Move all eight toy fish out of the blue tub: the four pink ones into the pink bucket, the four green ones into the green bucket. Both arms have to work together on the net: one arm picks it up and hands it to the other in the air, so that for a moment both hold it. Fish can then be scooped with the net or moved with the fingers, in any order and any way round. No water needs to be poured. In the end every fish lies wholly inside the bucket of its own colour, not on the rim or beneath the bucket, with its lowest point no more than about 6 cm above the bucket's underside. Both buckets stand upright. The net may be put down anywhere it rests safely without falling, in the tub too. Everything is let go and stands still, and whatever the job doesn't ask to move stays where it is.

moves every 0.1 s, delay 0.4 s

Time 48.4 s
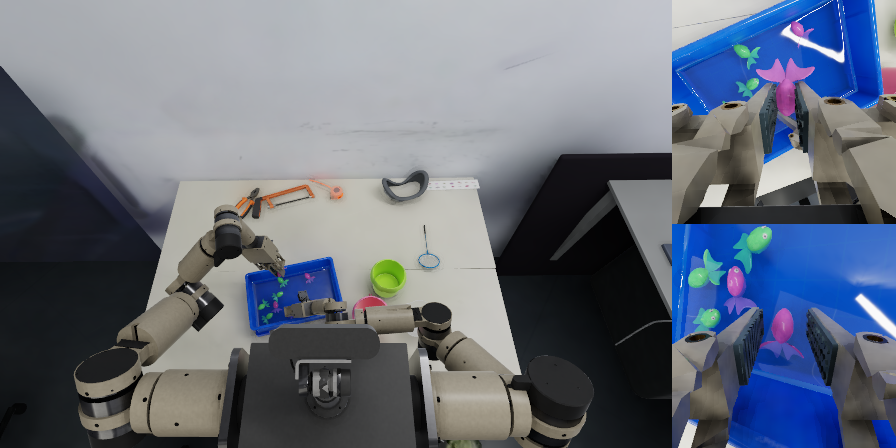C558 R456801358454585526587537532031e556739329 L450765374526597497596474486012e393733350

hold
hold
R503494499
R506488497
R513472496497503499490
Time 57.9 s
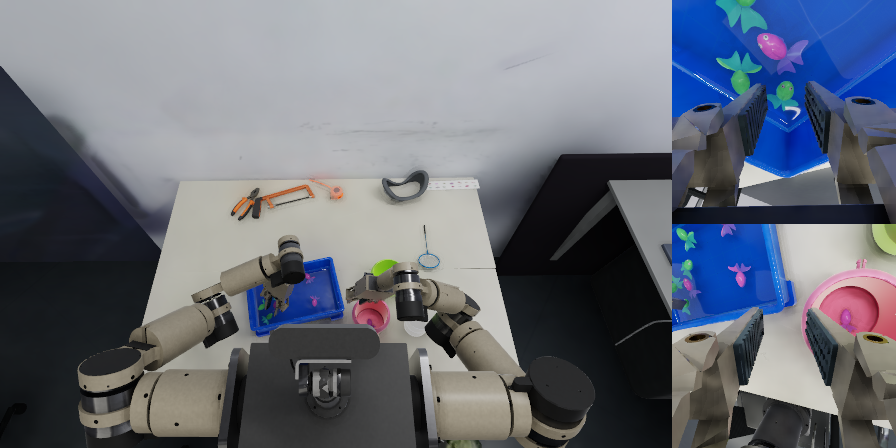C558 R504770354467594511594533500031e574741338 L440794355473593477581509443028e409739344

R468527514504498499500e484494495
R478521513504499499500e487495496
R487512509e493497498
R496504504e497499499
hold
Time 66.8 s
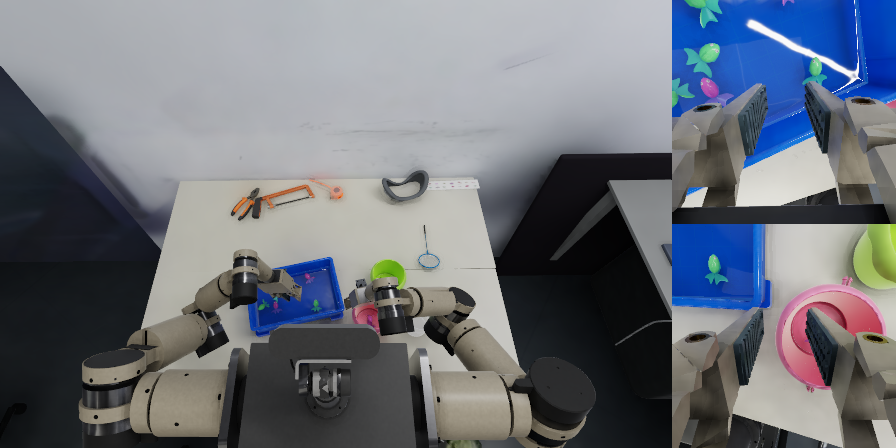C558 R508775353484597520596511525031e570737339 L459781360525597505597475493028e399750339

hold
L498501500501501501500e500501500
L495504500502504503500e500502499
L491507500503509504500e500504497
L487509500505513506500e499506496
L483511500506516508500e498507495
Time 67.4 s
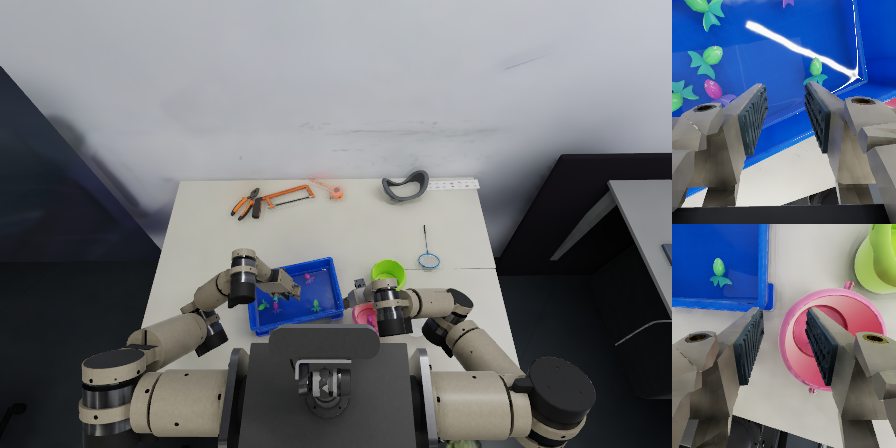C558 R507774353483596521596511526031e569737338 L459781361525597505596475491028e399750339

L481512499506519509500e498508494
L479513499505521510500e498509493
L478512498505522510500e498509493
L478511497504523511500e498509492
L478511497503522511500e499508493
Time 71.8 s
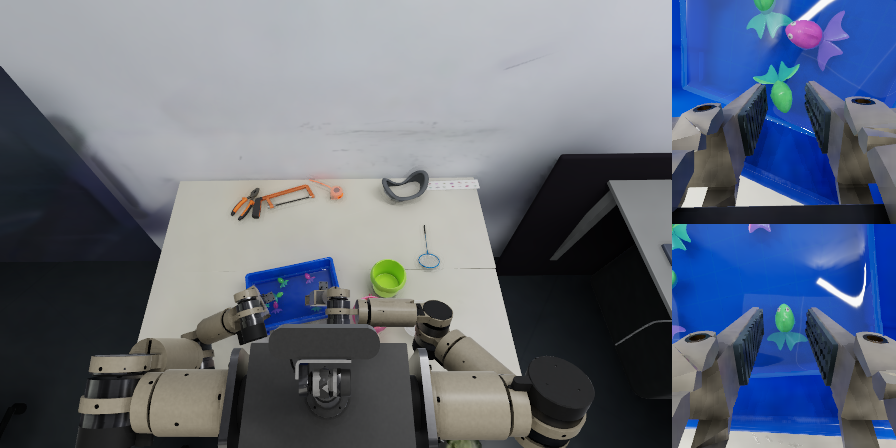C558 R476798363477593527597522506031e556737330 L431800360492596525549526417028e395767322

R500501500500500500477 L500500500500500500479e505502495
R500500500500500500485 L500500500500500500487e505502495
hold
hold
hold
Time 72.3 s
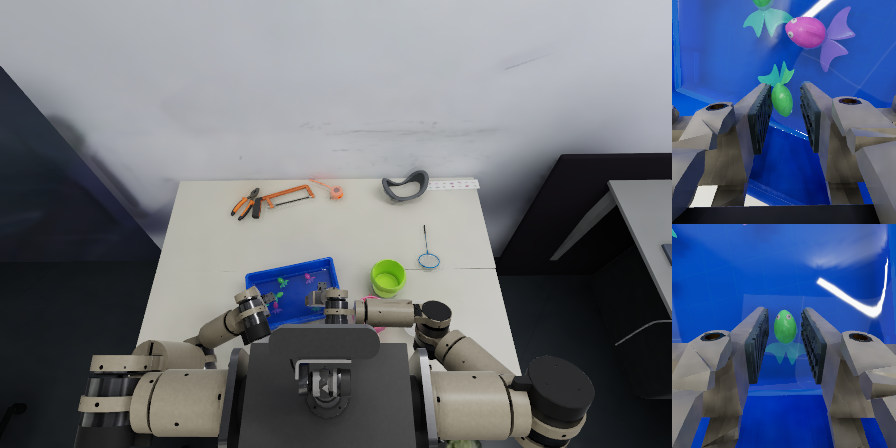C558 R475802365477593527597522507018e555737330 L431801360492596525549526417016e397769319

R503494499 L502493499
R505488498 L505486498
R514473501498506501490 L513479499499494496490
R524461503496512501490 L520474500499488493490e536489500
R528459507496513502490 L527473502499488492504e538485502
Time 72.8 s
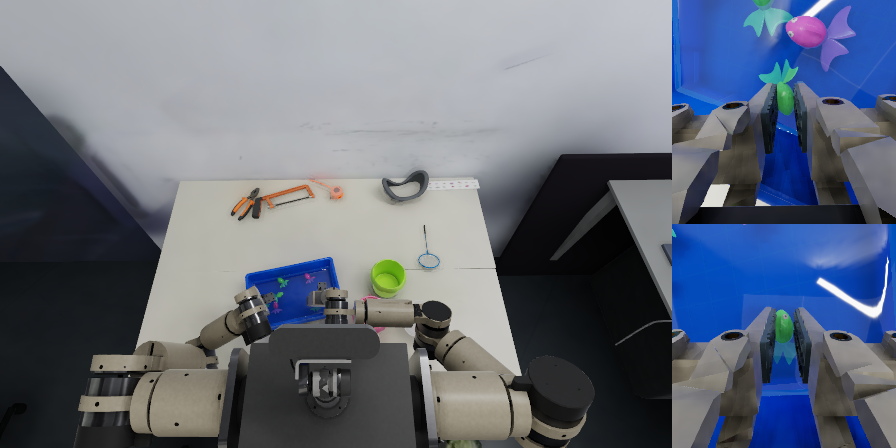C558 R475801364477593527597522507013e556737330 L431801360492596525549526417011e399769318

R528461509497513502490 L531473503498488492500
R529462511497513502490e508493509 L533472505498488492490
R529462512496513502490e507493508 L533471509500488493490
R515480506497507501490 L521484504500493496504
R502496501 L504497500
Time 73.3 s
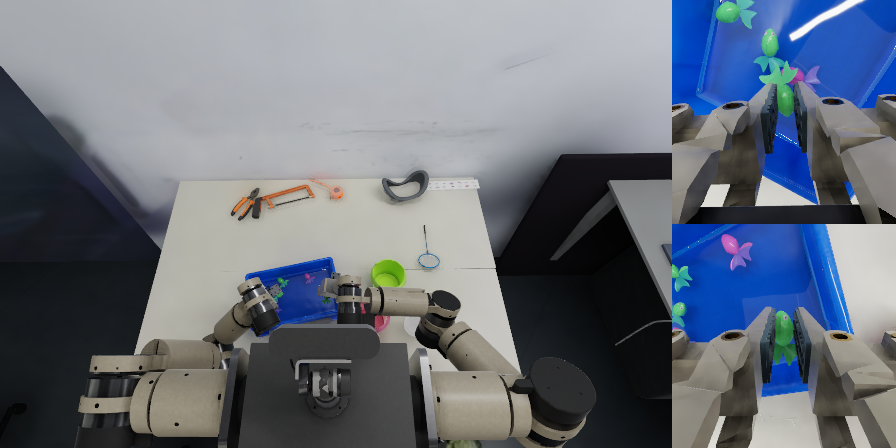C558 R485787365480594526597523492013e560734335 L439790360497597523562520424011e412764320

hold
Le497499503
Le497499503
L500499501500500500490
hold
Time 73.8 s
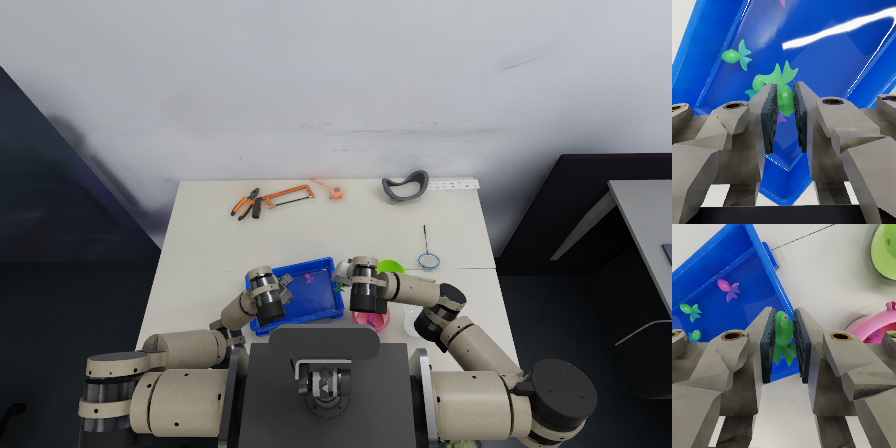C558 R496773369482595525594524475013e563730339 L452780361503598521574512434011e418755327

L500500500500500500504
hold
R523504513498504497490e509504503
R577515536492510490490e527511507
R615525540486514486490e539517509
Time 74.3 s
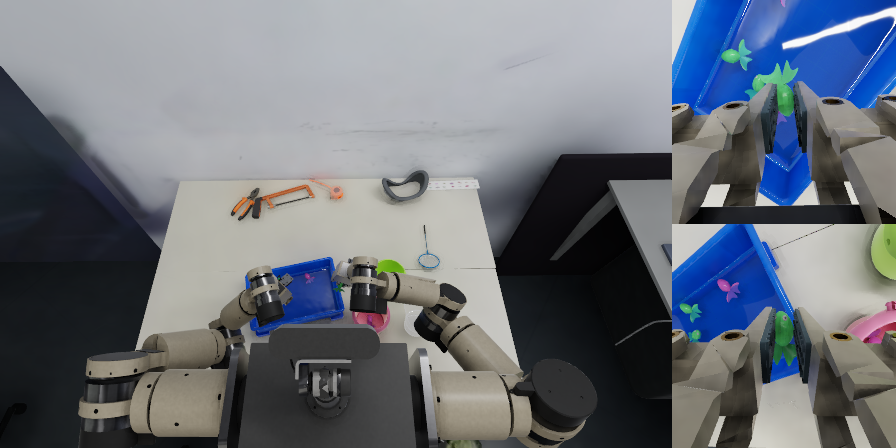C558 R496773369482595525594524475013e563730339 L452780361503598521574512434011e418754328

R591521521487511490490e532513506
R539509505494505497490e514506502
R506501501
hold
hold
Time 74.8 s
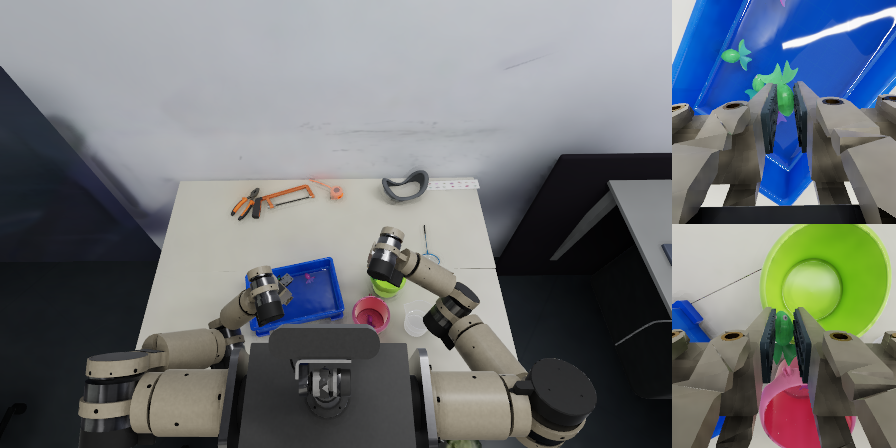C558 R530780381500599512591505459013e573735341 L452780361503598521574512434011e418754328

hold
R499503500 L506502501499496498500
R499506501 L511504502498493497500
R500507501 L512505501498493497500
R501505500 L510504501499495498500e494497507
R500506500 L510504501498494497500e491496510
R500507501 L510504503498492497500
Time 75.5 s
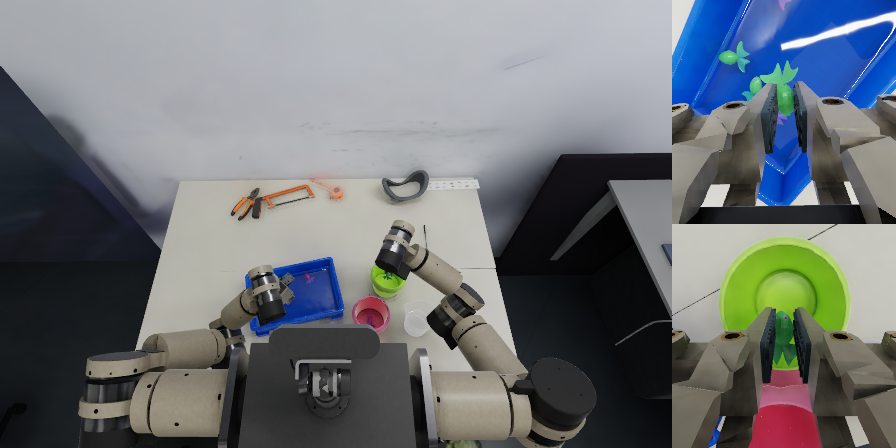C558 R535782382501600509590503457012e576737342 L453781362504598520577510437011e418754328

R500508500 L512506502498492497500
R500505500 L508504501499495498500
R500505500 L508504501499494498500e492496508
R500508501 L511506501498492497500e491496510
R501509501499500499490 L510506503498492497500
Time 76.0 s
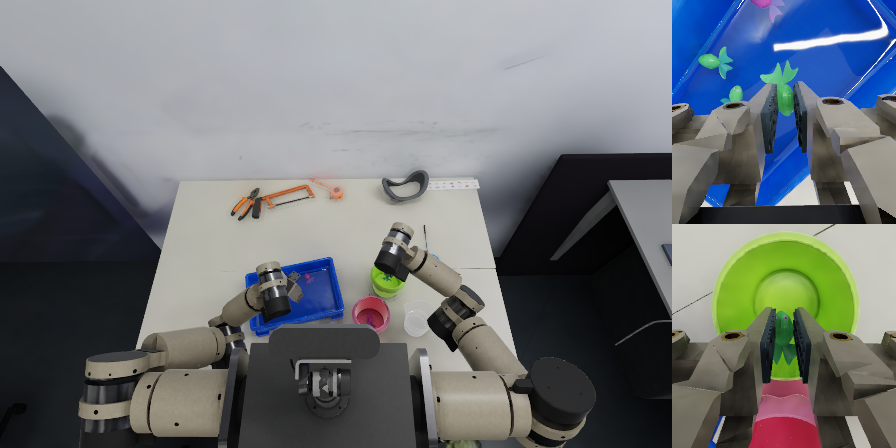C558 R535786382501600509590503457012e577738341 L460783363507598517585503448011e418753329

R501508500 L511506502498491496500
R500508500 L511507501498490496500
R500508501 L509507501498492497500e495498505
R500509501500499500504 L509507501497492496500e492498506
R500510501500499500490 L509508503497489496500
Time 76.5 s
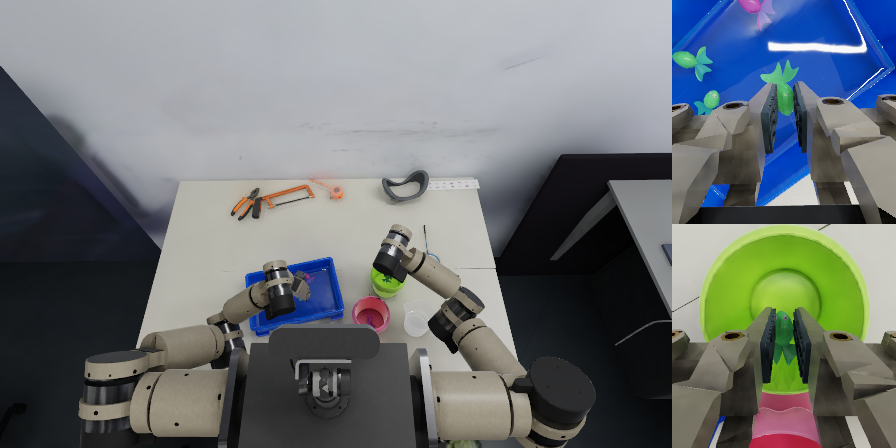C558 R535789383502600509590502457012e577740340 L465786364510598515592497461011e417752331

R500507500 L507507501498492497500
R500508500 L505508501498492496500
R501511501500500500504 L505511502497488495500e493506498
R501512501 L503512501497487495500e492507498
R500513501500500500490 L502513502497487495500
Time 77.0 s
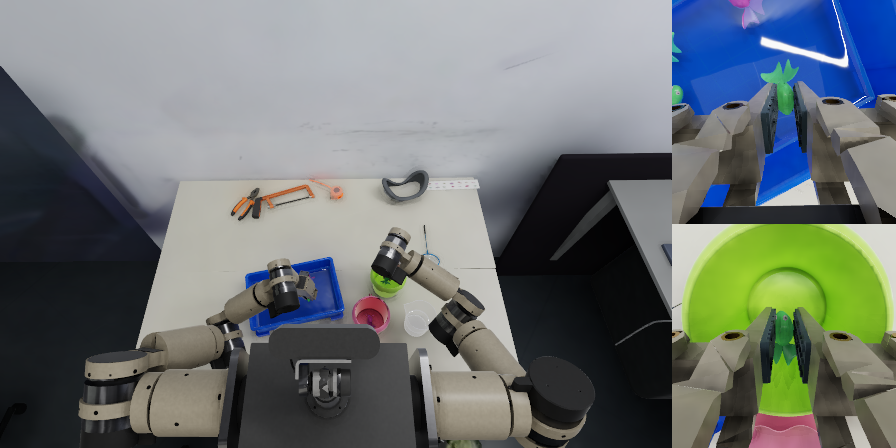C558 R535794383501600509590502458012e578742339 L471790364515598513597488478011e416753330

R501512501 L503513501498493497500
R501512500499500499504 L502513500
R500507500499500499514 L501507500500500500518
R500501500500500500509 L500502500500501501518
R500500500500500500505 L500500500500501500513
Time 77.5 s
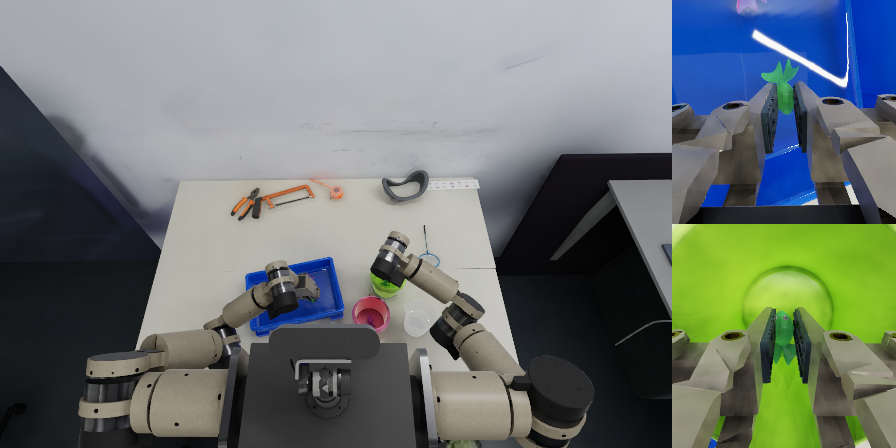C558 R535800384501600509590503458012e578744337 L473796365521597512598478499011e414757328

hold
hold
hold
hold
R500493499 L498494500
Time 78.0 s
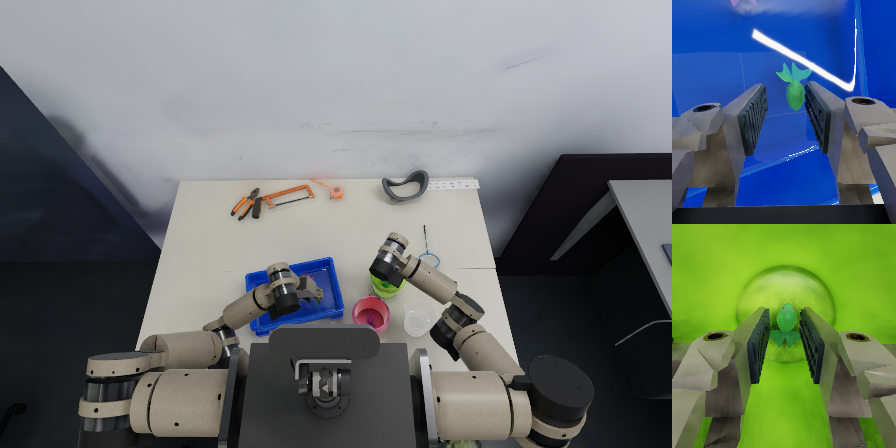C558 R535802384502600508590502457022e578744337 L474798366522597512598478500028e413758327

R500486499 L495487499
R499472500503495503510 L486476501501505503500e496487516
R498461500505491506510 L477469503502510506500e493480524
R499458500506490507508 L471469507503511507500
R500458501506489506500 L470472508503511507500
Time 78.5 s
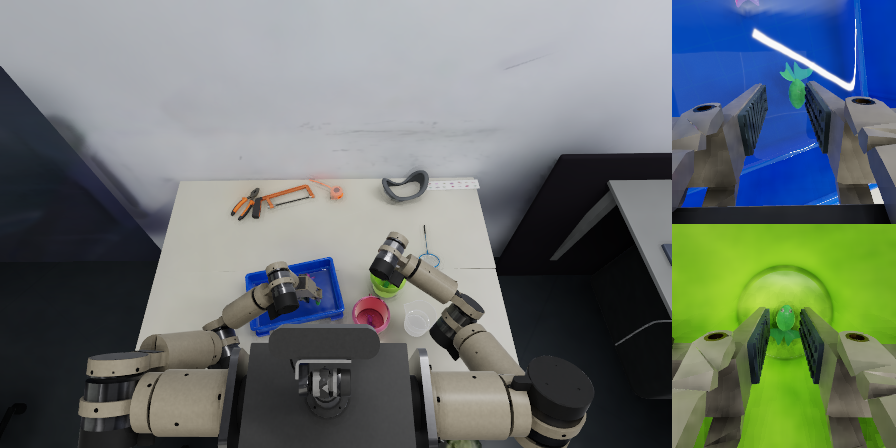C558 R535801384502600508591501458021e578744337 L473798365521597512598478500028e413758327

R500476501503494503500 L482484505501506504500
R500495501 L496496502e494495507
Le495497504
hold
hold
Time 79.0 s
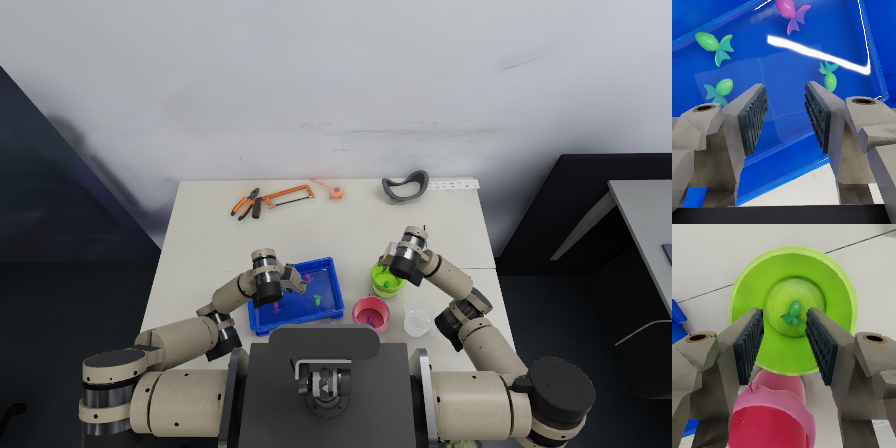C558 R535781383491598516595513473030e583741341 L460783367513598512598489482028e410749336

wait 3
L499502500501501501500e501501499
L495506502502506504500e502502498
L490512503502512508500e503504496
L486515503503516512500e505505494
L483517503503519514500e506506493
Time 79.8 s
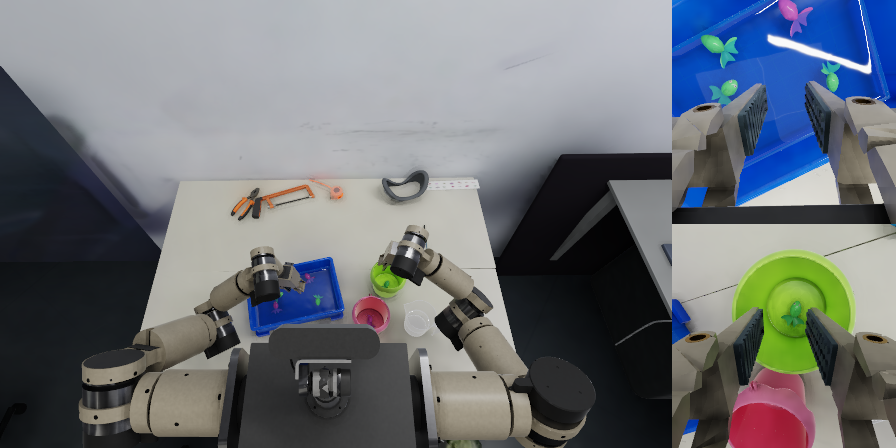C558 R535780384491598516596513474030e583740341 L459782368512598512598490481028e409748338

L482517503502520515500e506507492
L482514502501519515500e506506492
L485511501500517513500e505505493
L488509500499514510500e504505494
L493505499500508506500e502503496
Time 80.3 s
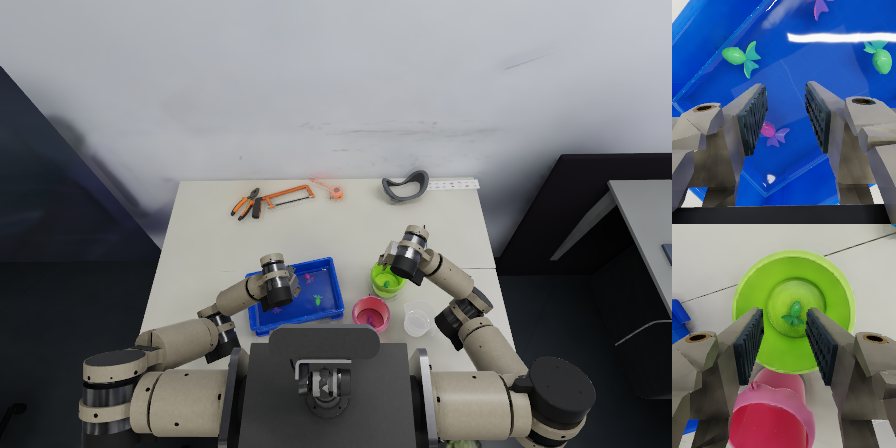C558 R535780384491598516596513474030e583740341 L453788369499599516591508458028e410750335

L498501499500502502500e501501499
hold
hold
hold
hold
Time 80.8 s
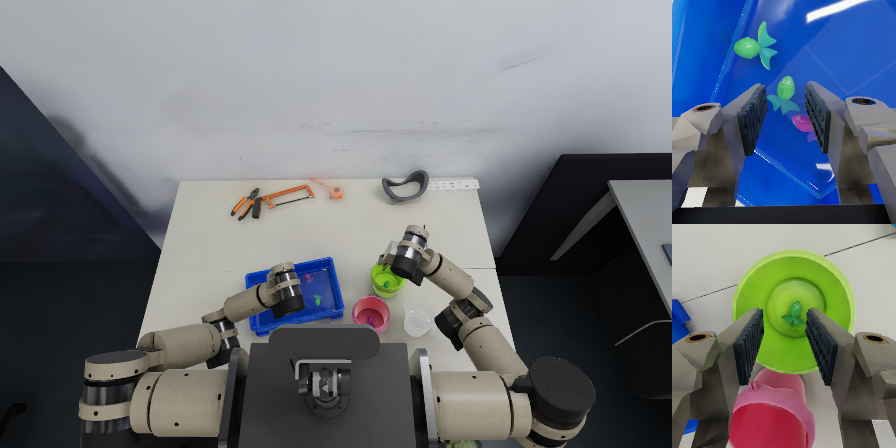C558 R535780384491598516596513474030e583740341 L446794370482597519572526436028e413753332

R484500496501497501500e494500499
R443501484504491504500e478497496
R403501466507485507500e462494492
R389501448507482508500e454491487
R404500442505483507500e458491486
R441500458503489505500e474494489
R479500483502496502500e491499496
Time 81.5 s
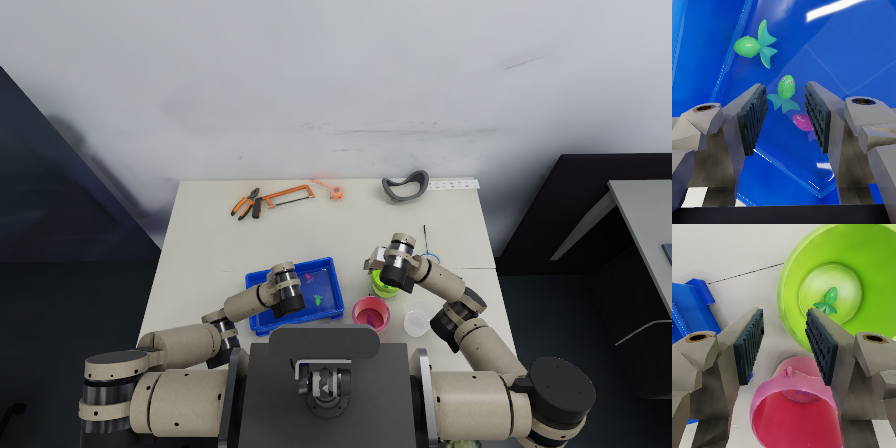C558 R517780378484597519597519483030e577739340 L446794370482597519572526435028e413753332

R497501496
hold
hold
hold
hold
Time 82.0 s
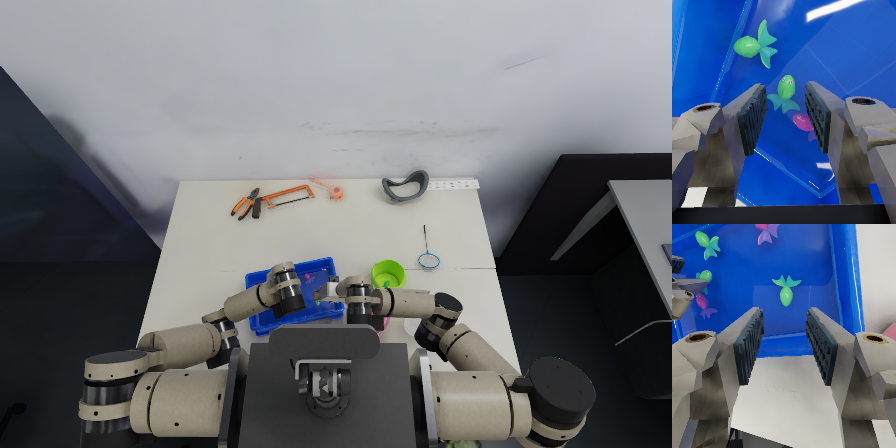C558 R483780359471593521596529505031e562736335 L446794370482597519572526435028e413753332

R498505502500500500495 L500503501500502500500
R495510504499501500495 L500505501499504501500
R495512504 L499505500499504501500
R495512504 L499505501500504501500
R496512503500501500500 L499505501499504501500
R496512503 L499505501499504501500
R496513503 L499505501500504501500
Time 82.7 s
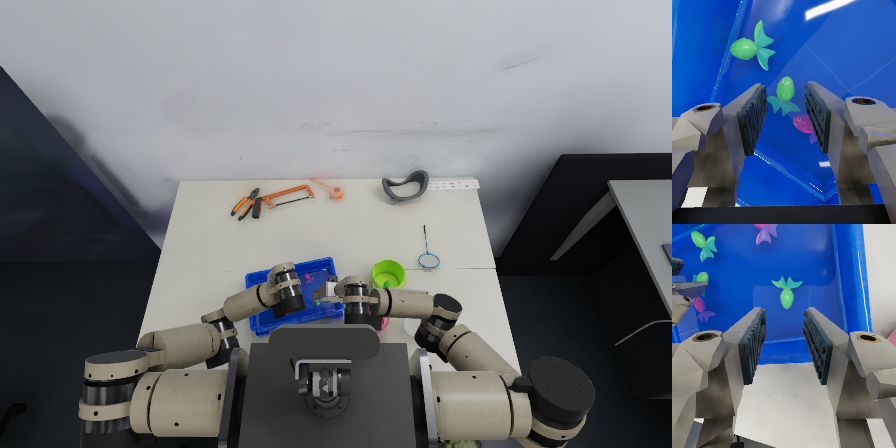C558 R482783360471593521596529503027e561737334 L446795370482597519569526433028e412753332

R497512503499501500500 L499505500499503500500
R497513503 L499505500499503500500
R496513502 L499505501499504501500
R497513502500501500500 L499505501499504501500
R497512502 L499505501500504501500
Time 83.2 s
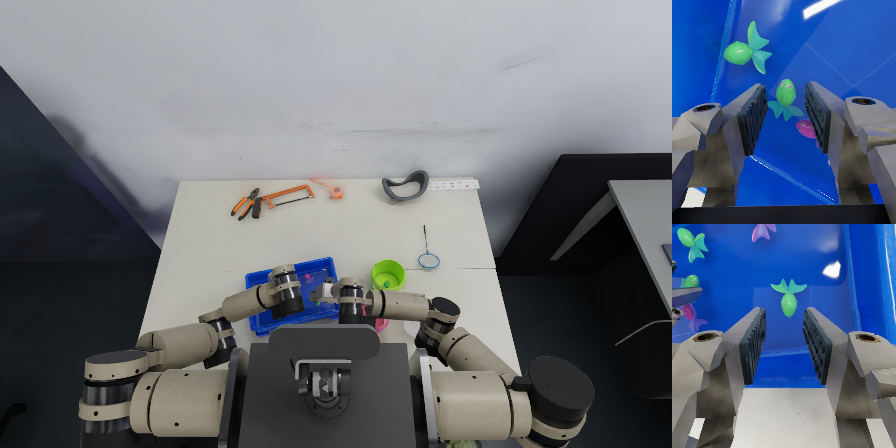C558 R479790362471593521596529502027e560739333 L445798371482597519563526427028e410754333

R498513501 L499505501
R498513501 L499505501e503505494
R498514502 L499505501e504506493
R498513501 L500505499
R499506500500500500481 L500503500500500500479
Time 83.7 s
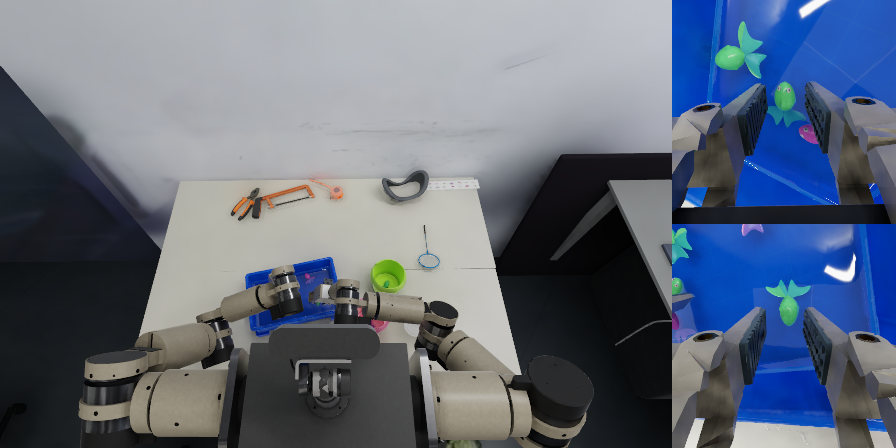C558 R477797363471593521596530500027e560740331 L445800371483597519558526423028e408754333

R500501500500500500481e501497503 L499501500500500500479
R500500500500500500489e502496504 L499500500500500500487
L500501500500500500495
L500501500500500500495
hold
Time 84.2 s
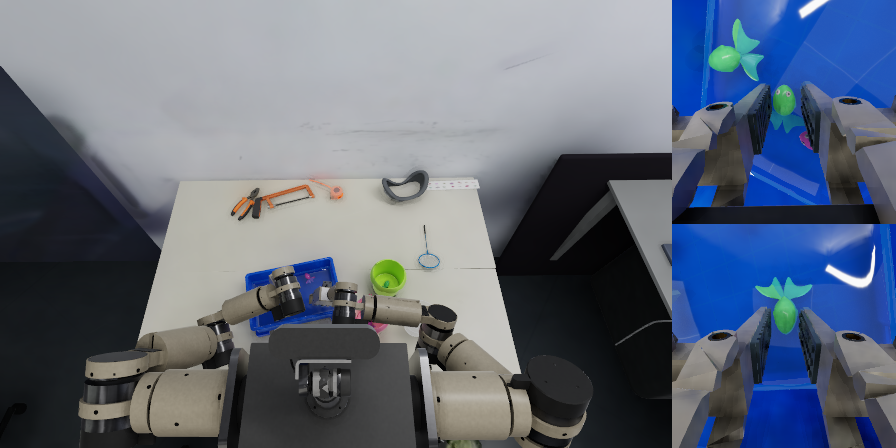C558 R476802364471593521596530500015e559742329 L445802371483597519558526423016e409756331

R502493499 L502493498
R504487499 L504486497
R512473502 L510480496499495495490
R521461503 L515476495498490490490
R527461507499502498500 L519474495497488489490
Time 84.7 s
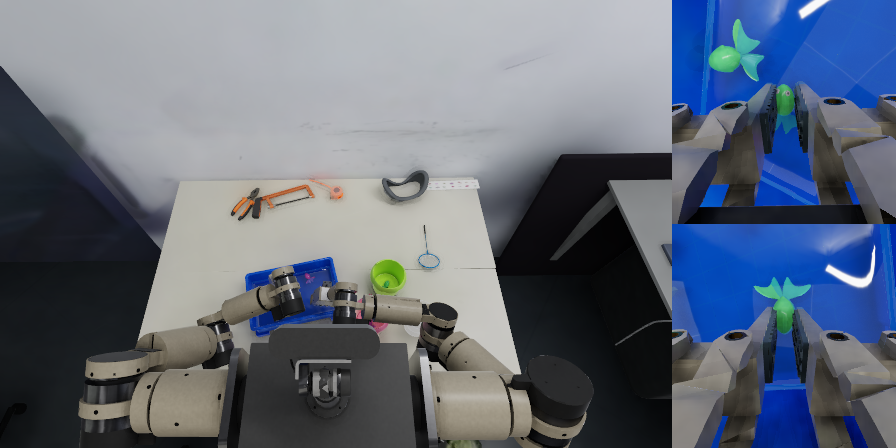C558 R476802364471593521596530499011e560741330 L445802372483597519558526423012e409756331

R530464510499504496500 L520474495497488489490
R532468512499505496500 L522475495498489489490
R535469513499505496500 L524475495498489489490e506486509
R519482508499503498500e503495504 L514485497499494494490e499490510
R502496502e498503498 L501496501
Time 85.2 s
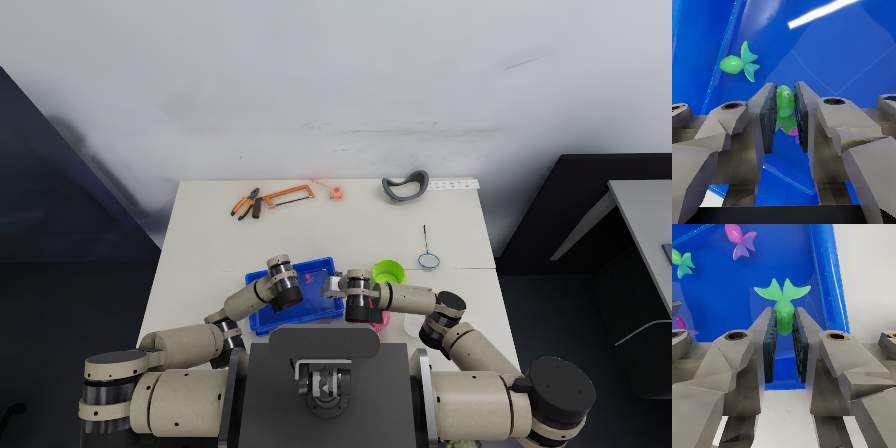C558 R487785365474594521596527497011e564736337 L452790369493599514571515431012e415752331

R499501499
hold
hold
hold
R511500508499504499500e503501501
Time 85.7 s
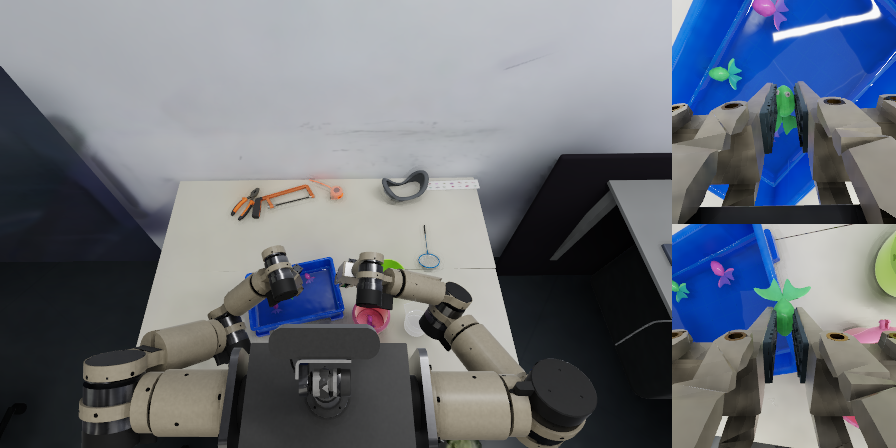C558 R498776369480596520597522491011e567732340 L459782367503599511580505440012e419748333

R537503526496514496500e508502503
R565508537490523493500e513503504
R580512530485526492500e515504505
R574514515485522492500e514504504
R545510504489513495500e508502502
R517504501495505498500e503501501
R502500500
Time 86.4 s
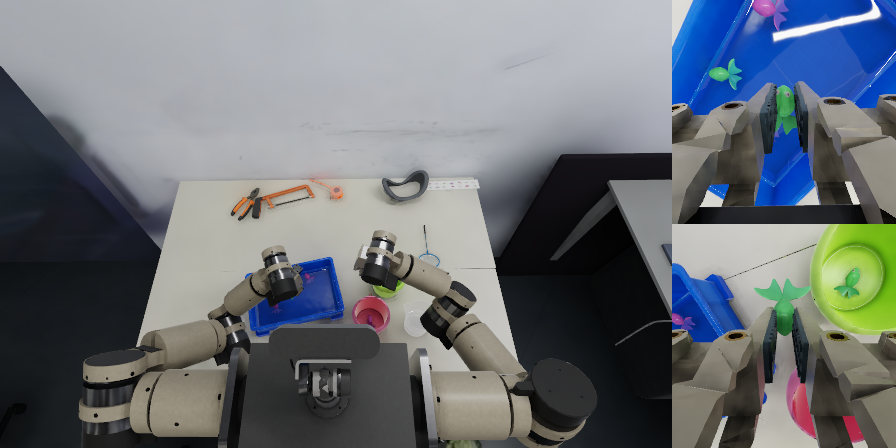C558 R518778380492599513593512466011e570733341 L459782367503599511580505440012e419748333

hold
hold
hold
R500504500 L505504499499494500490
R500508500 L509508498498488500490
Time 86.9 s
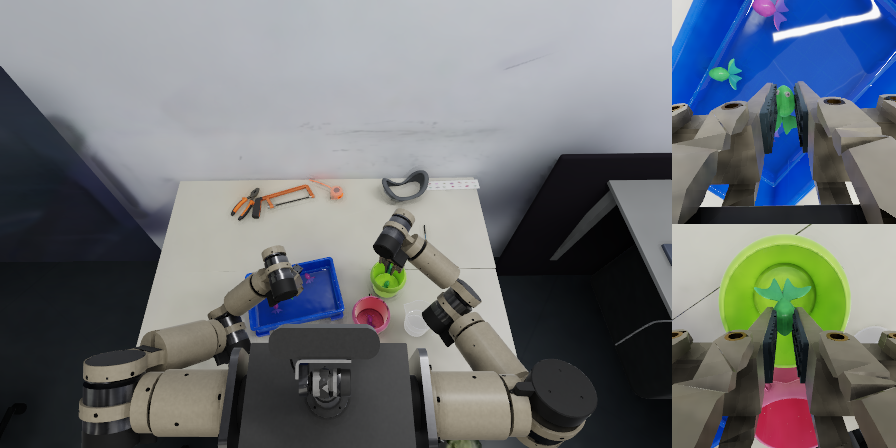C558 R535782383500600501586501450011e574733342 L459782367503599511580505440012e419748333

R500506500 L507506498498492500490
R500506500 L507505498499492499490e494496508
R501509500 L509508498499487499490e493495509
R501506500 L504505500499492501490
R500506500 L506505498498492500490
R500509500 L509508498498487499490
R500510500 L509510497498485500490e499496504
